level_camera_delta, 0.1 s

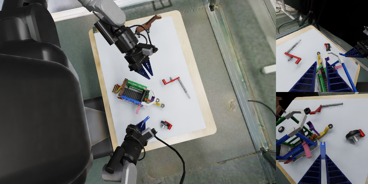R 28 879 -6, 37 65 67, 64 34 -69, 12. L 56 765 203, 59 48 -65, -56 -33 -76, 23. Camera 995, 0 99 17, 100 0 0

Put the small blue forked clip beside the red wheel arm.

R508521493493500493488 L513499510488474517501
